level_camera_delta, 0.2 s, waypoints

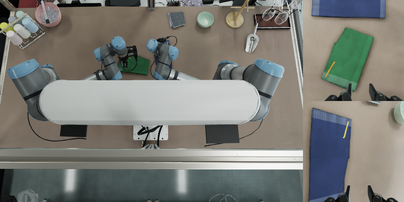R 133 1386 599, 46 88 10, 86 -47 18, 42. L -200 1370 561, 1 100 0, 18 0 -98, 41. Camera 1530, -1 98 20, 100 1 0

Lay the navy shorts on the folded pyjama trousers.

R570480500498500510501 L610520480502502501501
